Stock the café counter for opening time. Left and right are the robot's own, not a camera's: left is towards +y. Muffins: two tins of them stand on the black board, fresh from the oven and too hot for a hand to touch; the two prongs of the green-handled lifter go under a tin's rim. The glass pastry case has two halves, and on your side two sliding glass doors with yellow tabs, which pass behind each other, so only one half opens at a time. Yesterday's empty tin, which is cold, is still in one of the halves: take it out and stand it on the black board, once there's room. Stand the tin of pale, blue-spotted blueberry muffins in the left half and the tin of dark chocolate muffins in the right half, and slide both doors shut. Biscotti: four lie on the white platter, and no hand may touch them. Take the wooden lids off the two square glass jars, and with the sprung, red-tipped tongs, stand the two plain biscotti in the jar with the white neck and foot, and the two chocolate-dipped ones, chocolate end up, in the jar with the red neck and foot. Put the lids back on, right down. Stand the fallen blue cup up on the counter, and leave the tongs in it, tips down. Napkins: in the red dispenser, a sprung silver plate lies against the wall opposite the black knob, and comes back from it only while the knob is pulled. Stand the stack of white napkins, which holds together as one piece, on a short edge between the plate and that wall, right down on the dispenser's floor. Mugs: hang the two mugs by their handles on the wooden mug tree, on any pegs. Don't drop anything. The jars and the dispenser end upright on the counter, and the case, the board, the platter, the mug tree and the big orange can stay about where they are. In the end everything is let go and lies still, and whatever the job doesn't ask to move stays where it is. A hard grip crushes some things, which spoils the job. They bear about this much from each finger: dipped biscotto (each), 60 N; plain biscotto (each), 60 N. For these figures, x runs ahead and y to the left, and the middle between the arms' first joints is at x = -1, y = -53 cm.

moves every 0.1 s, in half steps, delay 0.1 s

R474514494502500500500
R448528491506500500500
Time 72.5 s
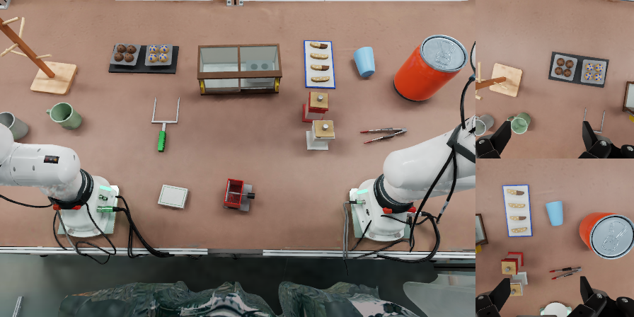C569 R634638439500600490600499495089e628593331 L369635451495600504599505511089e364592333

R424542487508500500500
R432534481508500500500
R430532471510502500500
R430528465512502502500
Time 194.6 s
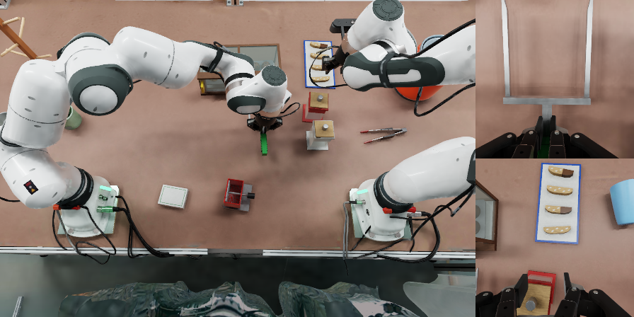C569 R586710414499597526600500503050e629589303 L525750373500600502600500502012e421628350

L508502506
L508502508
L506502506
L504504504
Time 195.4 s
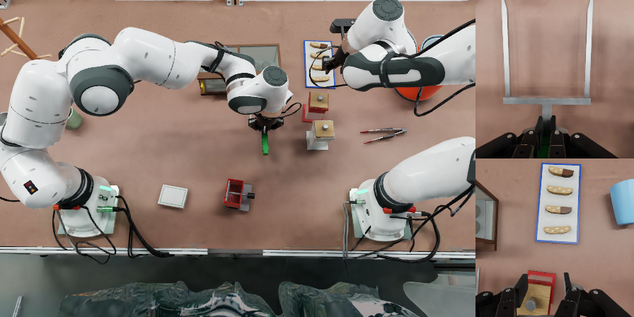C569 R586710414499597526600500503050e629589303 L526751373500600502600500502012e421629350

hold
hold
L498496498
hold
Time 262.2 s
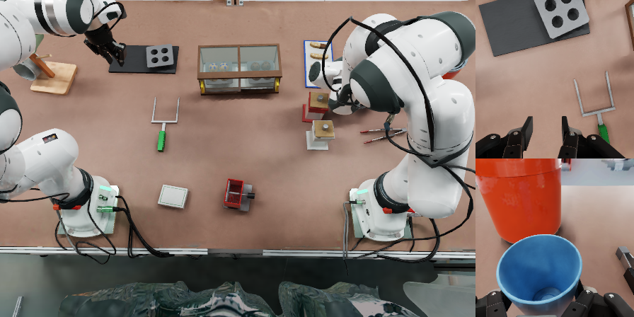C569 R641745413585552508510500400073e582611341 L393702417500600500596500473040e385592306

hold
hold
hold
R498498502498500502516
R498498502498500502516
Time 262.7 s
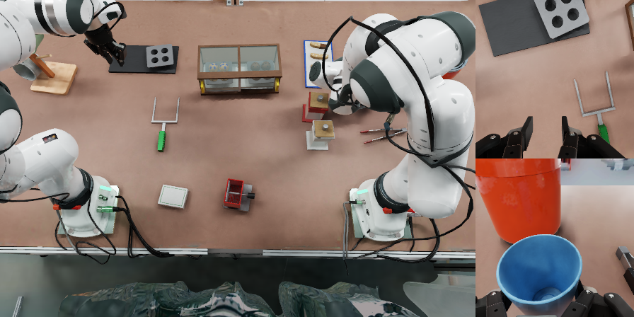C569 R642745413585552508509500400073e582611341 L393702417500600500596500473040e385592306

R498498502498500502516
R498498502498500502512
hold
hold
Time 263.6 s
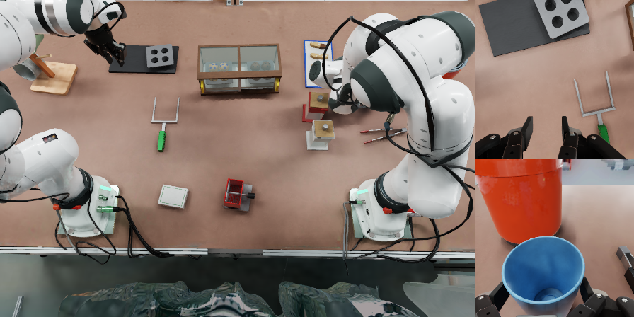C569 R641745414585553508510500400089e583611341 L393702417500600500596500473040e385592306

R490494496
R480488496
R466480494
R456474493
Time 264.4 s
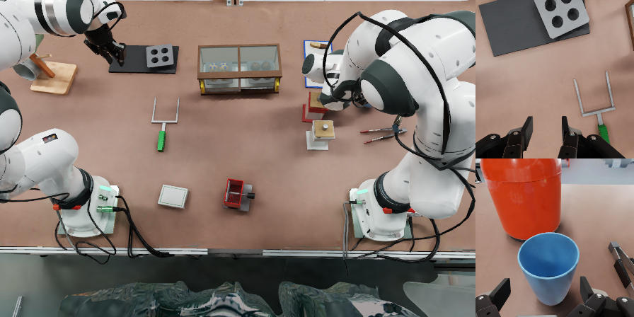C569 R628737413583555507510497401089e587606336 L393702417500600500596500473040e385592306

R434458479462478510461
R456470479458476513461
R466476478456474513462
R468480478458474513478
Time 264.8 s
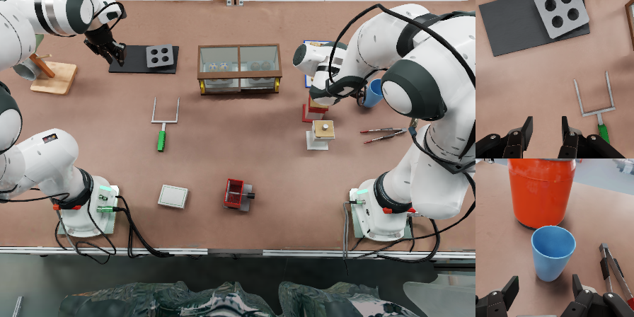C569 R619732411579562505523478405056e593600332 L393702417500600500596500473040e385592306

R468482476458474513494
R466484474458472515500
R466482474458472515500
R464482474460470514500
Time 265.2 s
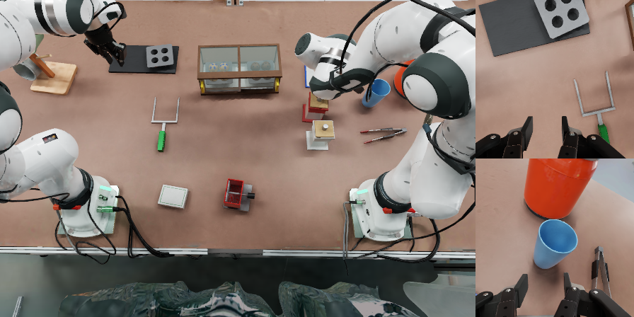C569 R614729409572569502539461417050e600597330 L393702417500600500596500473040e385592306

R464482474460470514500
R464482474460470514500
R464482476462468514500
R466480478462468514500
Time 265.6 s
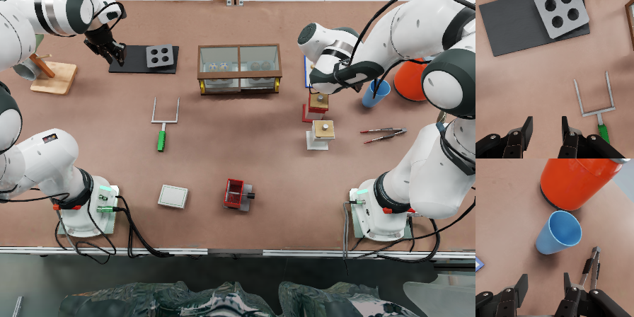C569 R609727407565576498556449434050e606595329 L393702417500600500596500473040e385592306

R464480478464468514500
R464480478464468514500
R464480480466466516500
R464480480466466516500
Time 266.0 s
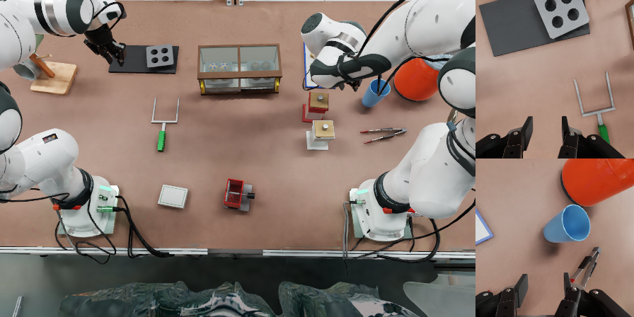C569 R604724405558581494571446456050e611593327 L393702417500600500596500473040e385592306

R464480480466464516500
R464480480468464516500
R464480480468464516500
R464480478470464516500
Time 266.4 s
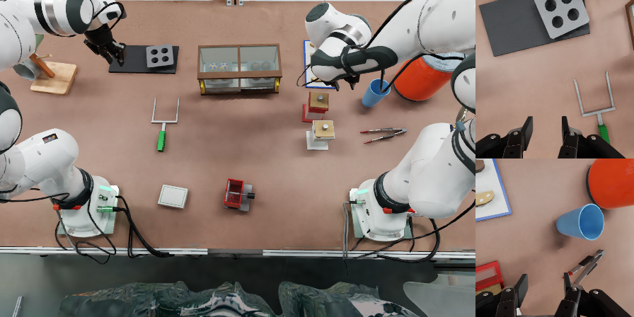C569 R599721403551586490583448477050e615592326 L393702417500600500596500473040e385592306

R464482478470462516500
R464482478470462516500
R464482478472462518500
R464482480472462518500
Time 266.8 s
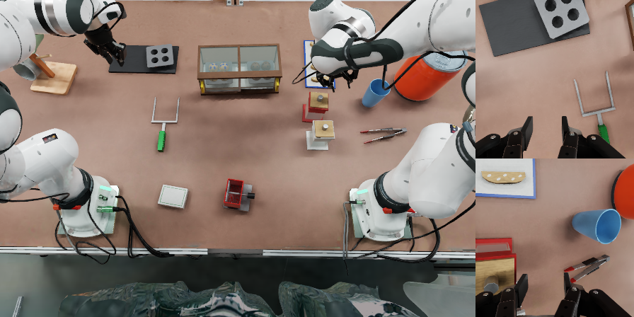C569 R594718401542590486591458505050e618591324 L393702417500600500596500473040e385592306

R464482480474462518500
R464482478474462518500
R464482478474462520500
R464482478474462520500
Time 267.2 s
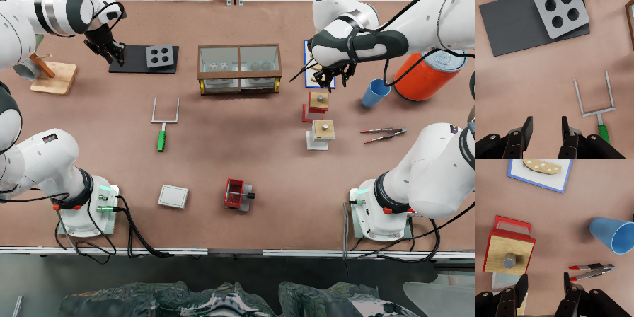C569 R589715399534592482592471526050e620591324 L393702417500600500596500473040e385592306

R464482480476460520500
R466482480478460520500
R466488480478460520500
R466494480478460522500
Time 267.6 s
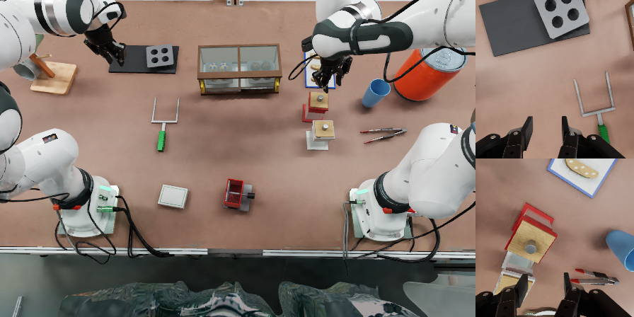C569 R583712397526594478587488549050e622591323 L393702417500600500596500473040e385592306

R474510484484472514500
R484524490490484504500
R492532494496494498500
R494538496498498494500
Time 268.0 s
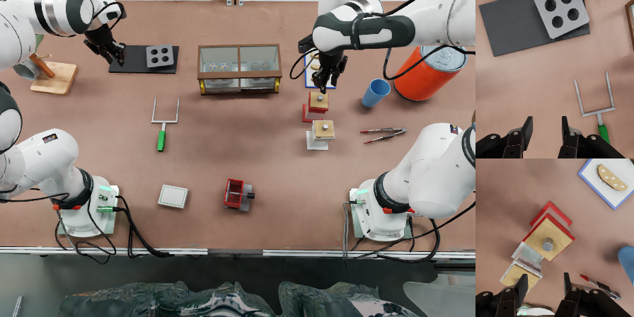C569 R580712396519595474579501562050e622591323 L393702417500600500596500473040e385592306

R494544500498500494500
R496548502498500492500
R496550504500500492500
R498550506500500490500
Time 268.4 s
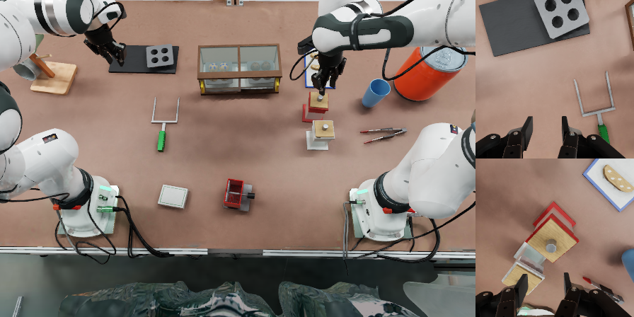C569 R579713395518595473578503562050e622591323 L393702417500600500596500473040e385592306

R498546504500500490500
R498538504500500490500
R498534504500500490500
R498530502500500492500
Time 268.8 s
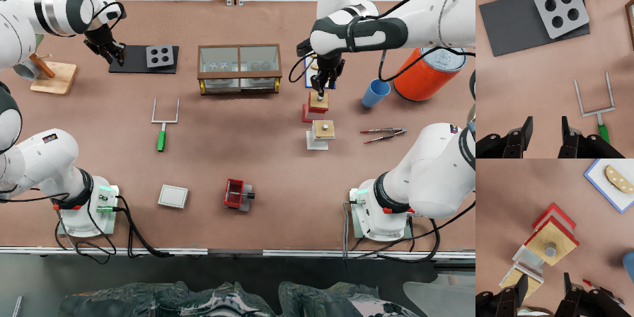C569 R579715395518595473578503563050e620591324 L393702417500600500596500473040e385592306

R498530502500500492500
R498530502500500492500
R498528502500500492500
R500522502500500492500
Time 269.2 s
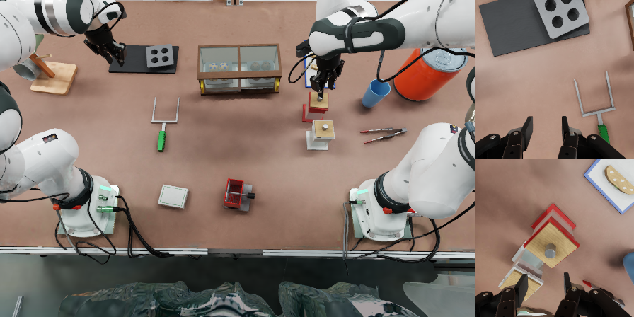C569 R579717396519595473578502563050e618591325 L393702417500600500596500473040e385592306

R500514502500500494500
R500504504
R498494504
R498490504
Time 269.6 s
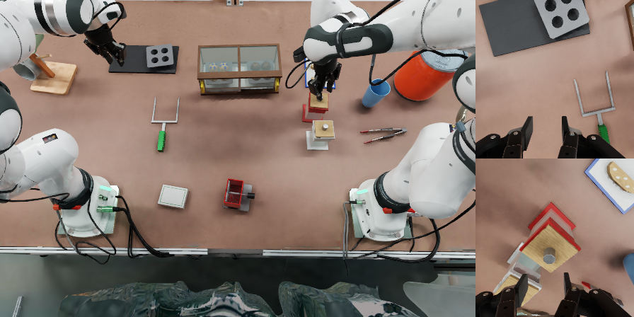C569 R579720395522594473578500563050e614592326 L393702417500600500596500473040e385592306

R498490502
R500492496
R500494494
R502496492
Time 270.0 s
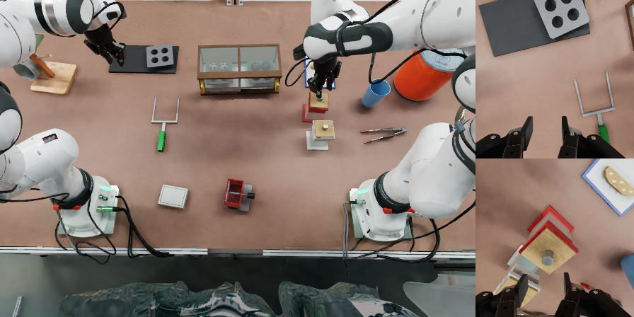C569 R579720397522594474578499563050e614592326 L393702417500600500596500473040e385592306

R502496492
R500496492
R500496494
R498496496
R498496496
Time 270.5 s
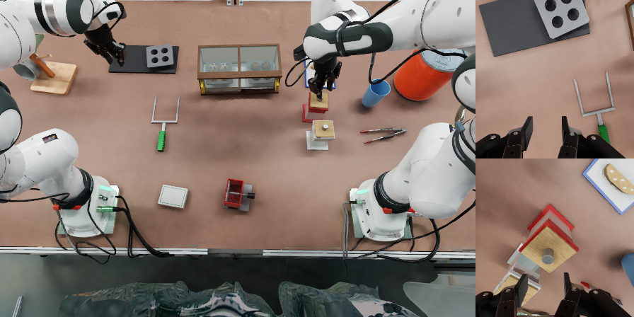C569 R579720396522594473578499563050e614592326 L393702417500600500596500473040e385592306

R498496496
R498496496
R500496498
hold
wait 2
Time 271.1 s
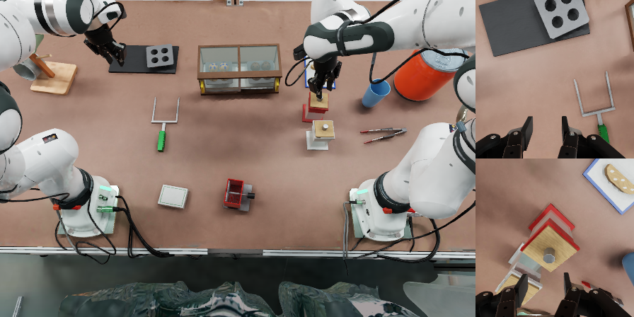C569 R578719396521594473578500562050e615592325 L393702417500600500596500474040e385592306

hold
R502502498
R502502498
R500514502
R500526506
R498536510
R496546514
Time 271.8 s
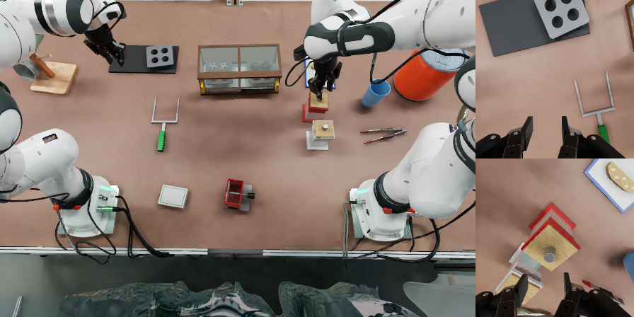C569 R579719395521594473578500562050e615592325 L393702417500600500596500474040e385592306

R496554518
R498562520
R500552522
R502542522500494496500
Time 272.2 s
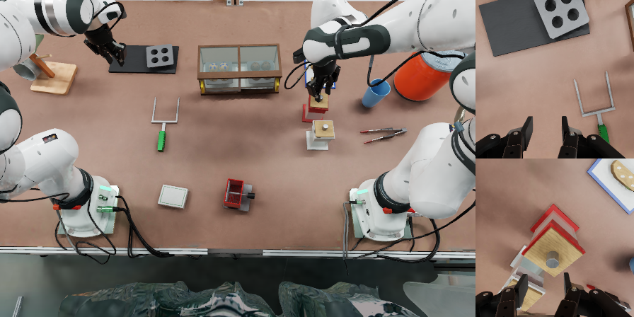C569 R578723395520594473579501561050e613592326 L393702417500600500596500474040e385592306

R500530522500494498500
R498524522
R498520522
R498520522
